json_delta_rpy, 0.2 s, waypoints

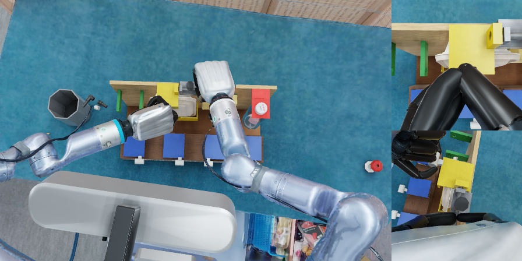R 481 0 286, -6 52 -85, 94 31 12, 0, tips -11 97 102, -31 99 134, -35 76 91, -47 74 74, -60 69 60. L 417 89 252, 43 6 -90, 13 -99 0, 27, tips 7 96 115, 30 116 146, 31 83 91, 43 85 73, 56 79 58. Camera 228 -37 1107, 17 3 -98, 16 -99 0

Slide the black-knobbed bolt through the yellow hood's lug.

{"right": {"position": {"x": -0.9, "y": 5.9, "z": 0.0}, "rotation": {"roll": -0.1, "pitch": -0.1, "yaw": -0.2}, "thumb": {"thumb_x": -0.1, "thumb_y": 0.0, "thumb_z": 0.2}, "index": {"index_x": 0.1, "index_y": -0.4, "index_z": -0.3}, "middle": {"middle_x": 0.0, "middle_y": 0.0, "middle_z": -0.1}}, "left": {"position": {"x": -1.6, "y": -2.3, "z": -1.2}, "rotation": {"roll": -0.5, "pitch": 0.4, "yaw": -0.3}, "grip": 0.15, "thumb": {"thumb_x": 0.2, "thumb_y": -0.3, "thumb_z": 0.7}}}
